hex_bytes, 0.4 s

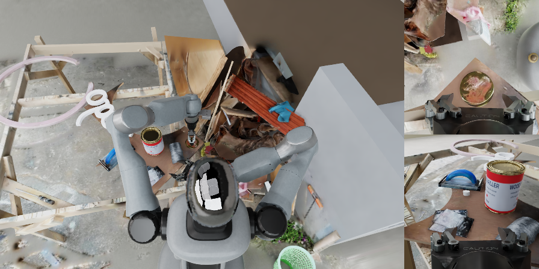R -112 1108 514, -75 52 41, 48 0 88, 76. L -27 1140 707, 0 100 0, 0 0 -100, 89. Camera 1190, 2 84 54, 100 -2 0

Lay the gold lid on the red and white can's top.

80080080080080080040D7F98039257FC80B7F8314
